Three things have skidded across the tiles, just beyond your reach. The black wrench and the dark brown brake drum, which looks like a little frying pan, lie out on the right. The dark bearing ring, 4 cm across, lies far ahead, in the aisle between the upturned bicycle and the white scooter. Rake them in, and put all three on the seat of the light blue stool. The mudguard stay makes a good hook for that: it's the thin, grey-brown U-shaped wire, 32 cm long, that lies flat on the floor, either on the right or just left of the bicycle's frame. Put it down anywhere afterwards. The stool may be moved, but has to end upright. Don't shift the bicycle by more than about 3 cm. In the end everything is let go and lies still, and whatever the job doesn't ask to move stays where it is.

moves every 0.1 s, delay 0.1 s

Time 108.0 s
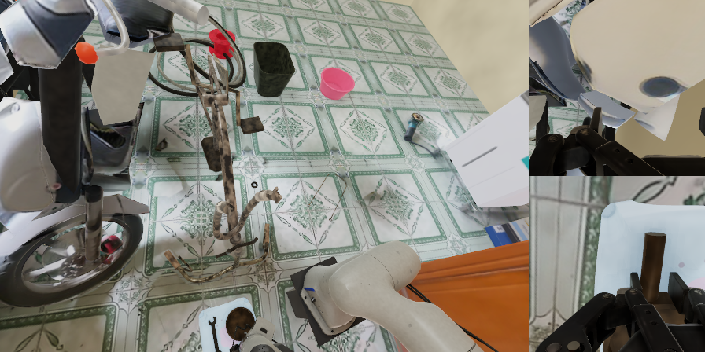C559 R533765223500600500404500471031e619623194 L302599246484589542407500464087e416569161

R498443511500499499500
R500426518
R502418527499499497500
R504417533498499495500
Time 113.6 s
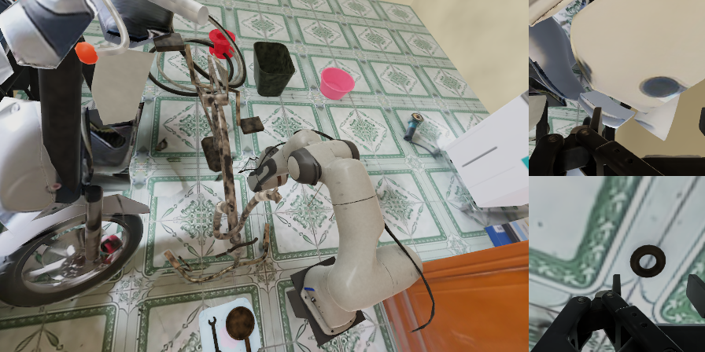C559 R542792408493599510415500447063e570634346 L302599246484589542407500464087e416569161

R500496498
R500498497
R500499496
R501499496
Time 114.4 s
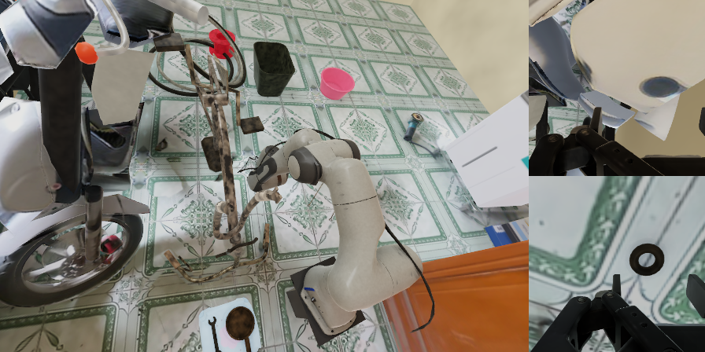C559 R542791407493599510415500447063e570633346 L302599246484589542407500464087e416569161

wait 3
R500508500
R501515500
R501524501
R501532501
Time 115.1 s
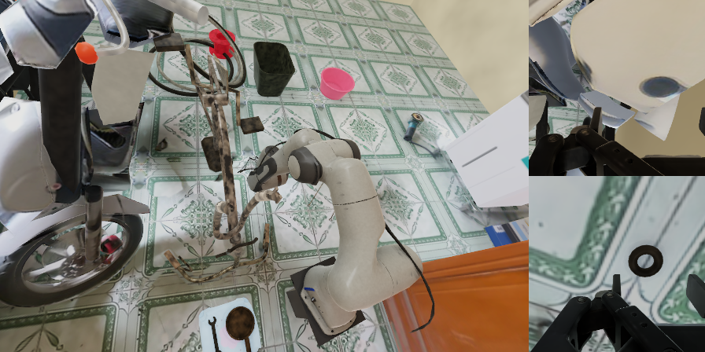C559 R542792406494599509415499447063e570634346 L302599246484589542407500464087e416569161

R500534504
R499533507
R498529510
R497524511
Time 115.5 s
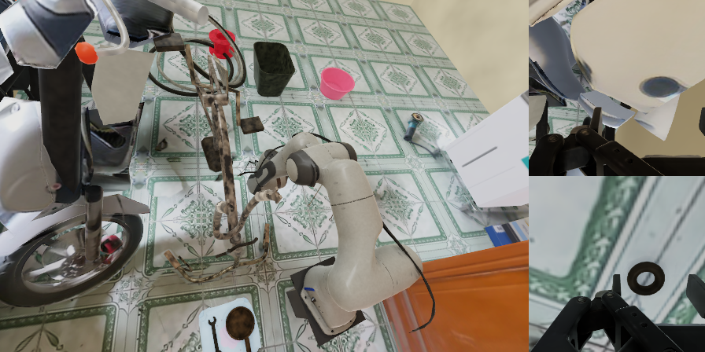C559 R543798404494600508415499447063e569638346 L302599246484589542407500464087e416569161

R497520511503501501492
R498517510503501501492
R498514509502501501495
R498512508
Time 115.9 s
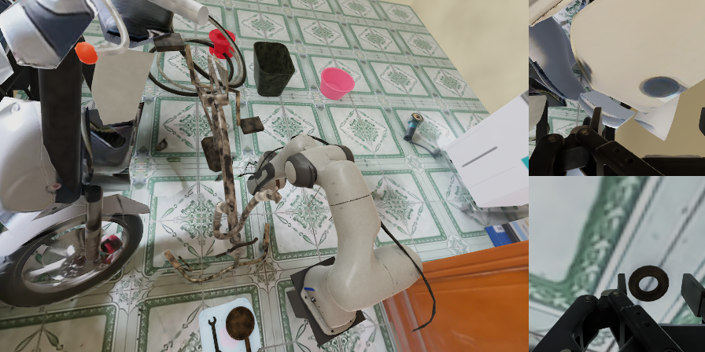C559 R543800405494600508415499447054e569641346 L302599246484589542407500464087e416569161

R498511508
R498511508
R499511507
R499510506
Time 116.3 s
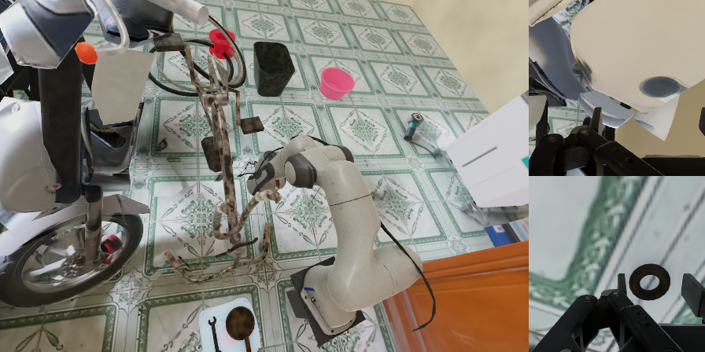C559 R542801406494599509415499447055e569643346 L302599246484589542407500464087e416569161

R500508504
R500504504
R500501503
R500499502
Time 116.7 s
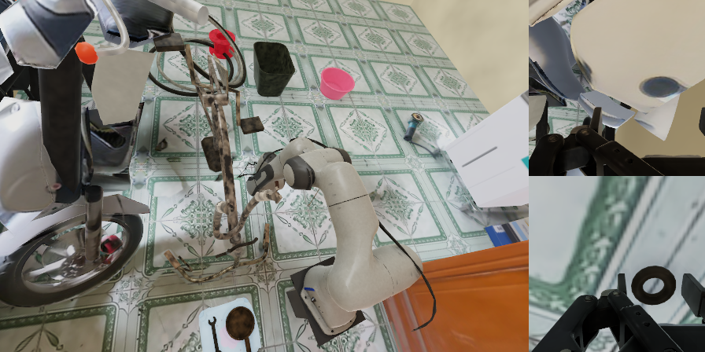C559 R542804407494599509415499447055e570645346 L302599246484589542407500464087e416569161

R500498500
R500498499
R500498498
R500498498
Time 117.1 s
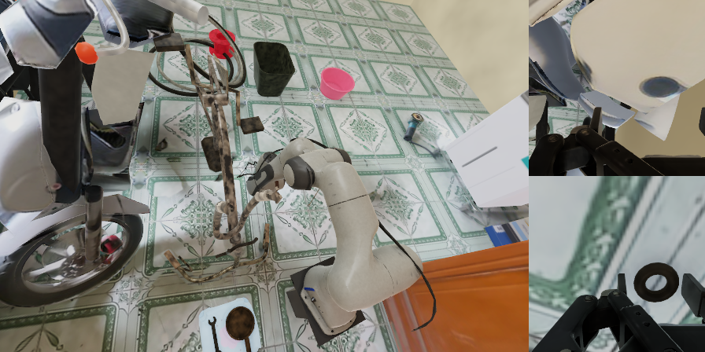C559 R542803408493599510415499448055e570646346 L302599246484589542407500464087e416569161

R500498498
R500499498
R500499498
R500499498
R500499497
R500498498
R500498498
R500498499
R500498499
R500498500
R500498500
R500498500500499500460
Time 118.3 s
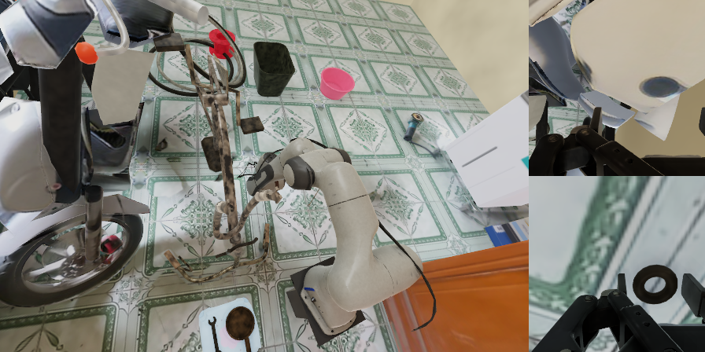C559 R542804407493599510415499448055e570646346 L302599246484589542407500464087e416569161

R500498500500499500460
R500498499500499500460
R500499499500499500460
R501500500500499500460
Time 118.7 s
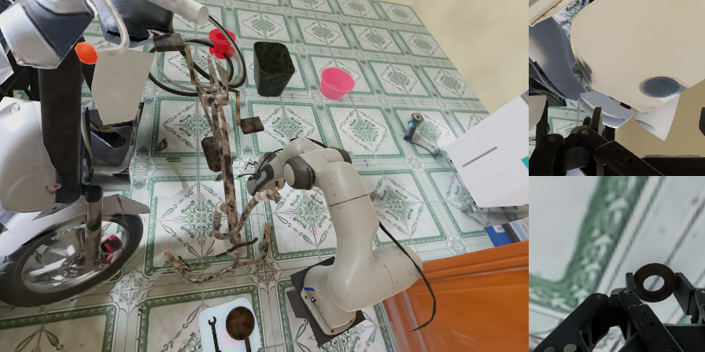C559 R542803407493599510415499448040e570645346 L302599246484589542407500464087e416569161

R500500500500499500460
hold
hold
hold
hold
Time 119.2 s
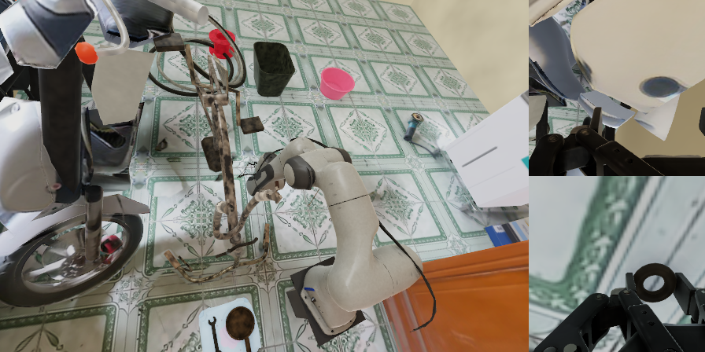C559 R542803407493599510415499447040e570645346 L302599246484589542407500464087e416569161

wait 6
R501484498
R502467495
R507442485499499499490
R511422474498499498490
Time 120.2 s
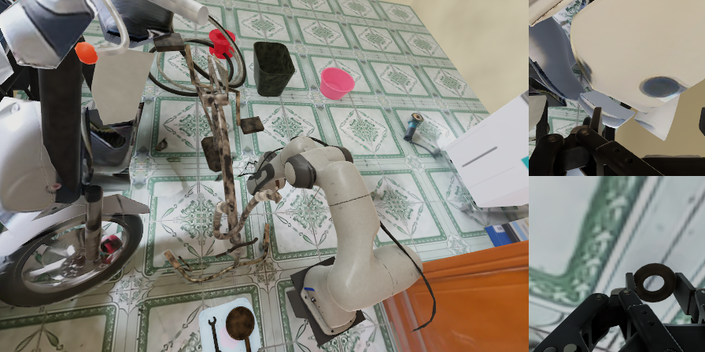C559 R542798407493599511415499447040e570638346 L302599246484589542407500464087e416569161

R515410462496498498490
R519404453496497497490
R521404445495497497490
R523406441495497497490
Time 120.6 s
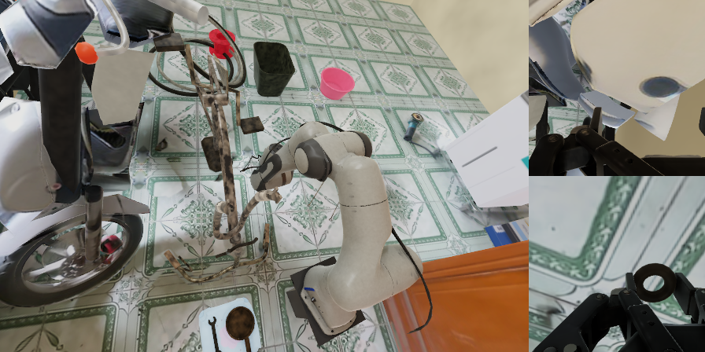C559 R545773399493599509416499445040e572614340 L302599246484589542407500464087e416569161

R524408438494497497490
R524409437494498497490
R524410438494498497490
R524410439495498497490
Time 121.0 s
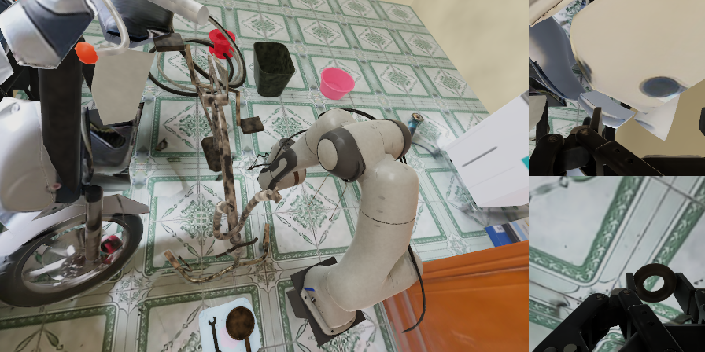C559 R550749383495600505418499443040e577589326 L302599246484589542407500464087e416569161

R524410440495498497490
R523410441496499497490
R522410441496499498490
R520411441497500499490
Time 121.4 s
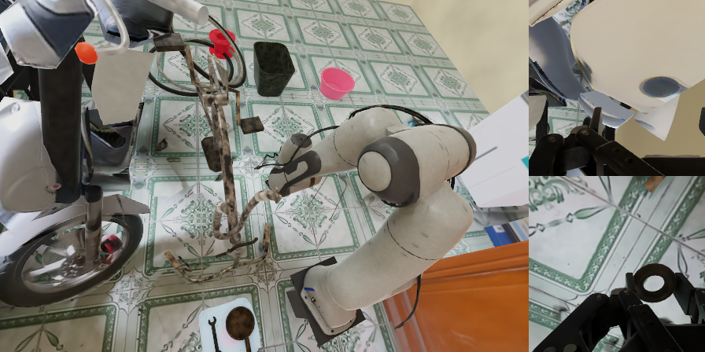C559 R556725366497600500419498441040e586571302 L302599246484589542407500464087e416569161

R518411439498500499490
R516412439498500500490
R513413437
R509414436
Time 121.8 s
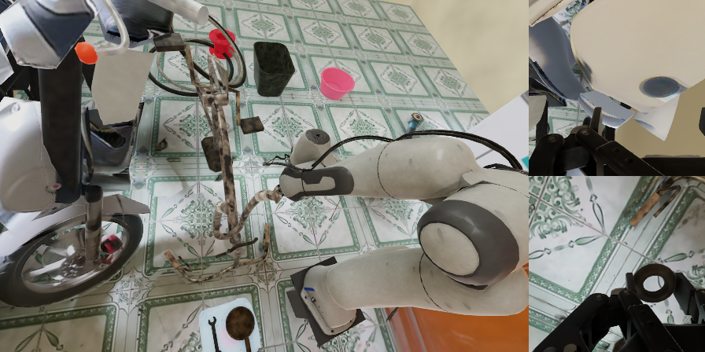C559 R562703349500600496420497440040e596563269 L302599246484589542407500464087e416569161

R503417432501500502490
R499419429
R493424425503501502490
R489429423504502502490
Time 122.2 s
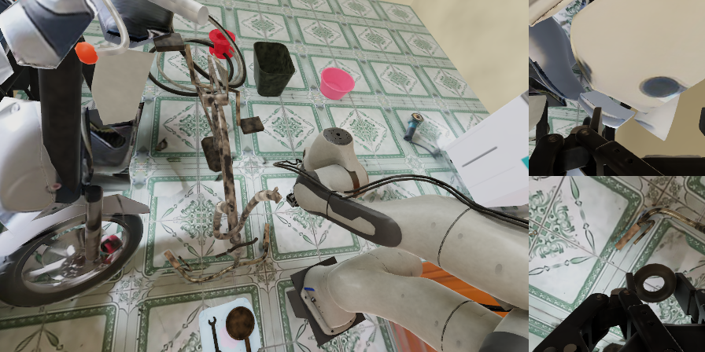C559 R564682329502600493421497439040e611572234 L302599246484589542407500464087e416569161

R482438419505502502490
R477447416505501503490
R469462414505501503490
R464473413505501502490
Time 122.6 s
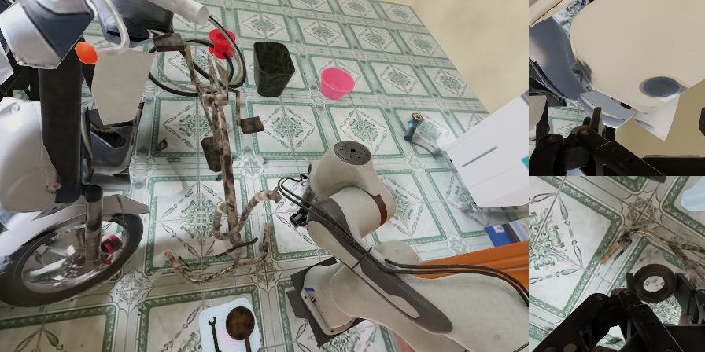C559 R559668304503600495421499438040e627593213 L302599246484589542407500464087e416569161

R459492414505501502490
R456505416503501501490e541536502
R455522421e528517509
R455533425500500500490
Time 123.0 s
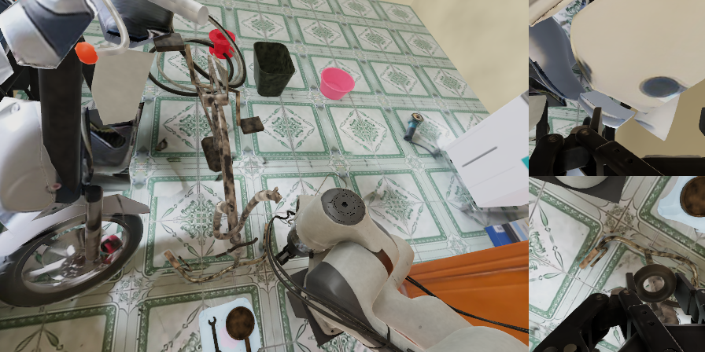C559 R547671280502600499421501438040e640607210 L302599246484589542407500464087e416569161

R456543430500499500490
R455551433500498500490
R458558431499496500490
R461563428498495500490
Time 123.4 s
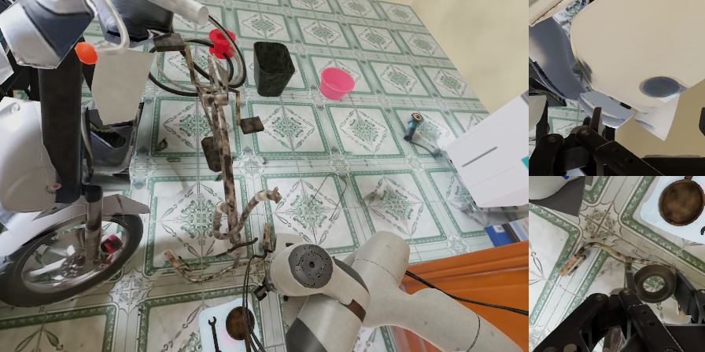C559 R536687265501600504422503438040e643607212 L302599246484589542407500464087e416569161

R466567424497493500490
R469569418496491500490e457455505
R473570412496490501490e451462499
R475571410496489501490
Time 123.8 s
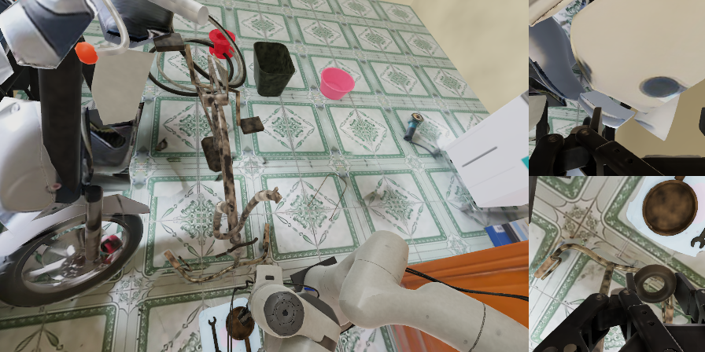C559 R530708252499600509427505432040e636600212 L302599246484589542407500464087e416569161

R478573408495489502490
R480575406494489503490
R482576407493488503490
R484577409494487504490
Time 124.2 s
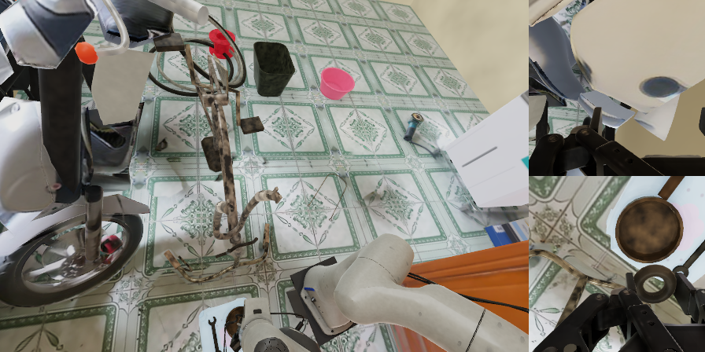C559 R526731237495599512434505425040e625602205 L302599246484589542407500464087e416569161

R485572418494489504490
R486568427495490504490
R486554440496492503490
R487543449496494503490
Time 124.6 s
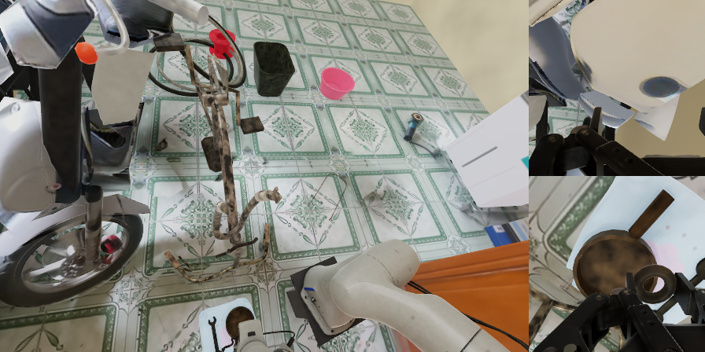C559 R526751226492599512440505420040e619612197 L302599246484589542407500464087e416569161

R487526454495495503490
R489514454493496502490
R491506453492496502490
R493503452491497501490
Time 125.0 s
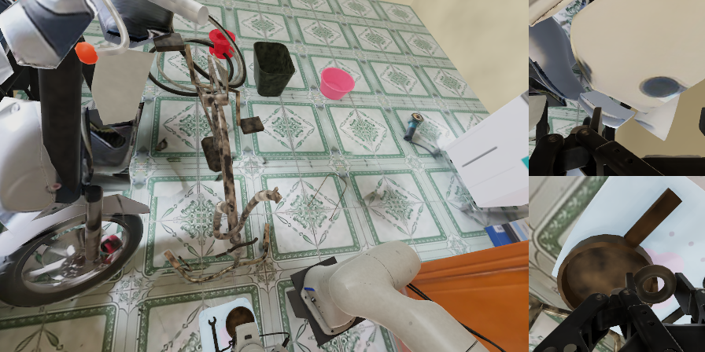C559 R524757226490598514441506420040e618621194 L302599246484589542407500464087e416569161

R495503451491497501490
R495503452491497500490
R497502458493497500490
R499500470495498500490
